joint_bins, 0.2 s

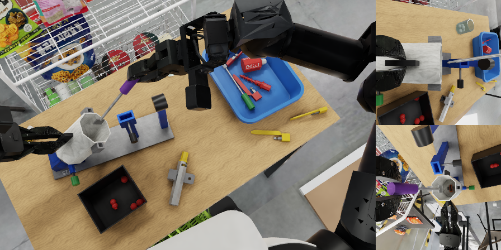R joints -68 -61 62 -103 19 -22 45, 534 -116 309, 42 60 -68, 20 67 71, 22. L joints -76 23 -82 -30 33 -13 -84, 564 115 167, -17 -70 -70, -97 24 -1, 11. Camera 137 6 1077, 28 -19 -94, -57 -82 0

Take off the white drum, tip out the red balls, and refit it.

133 113 122 108 106 163 136 0 126 132 128 123 128 131 127 76
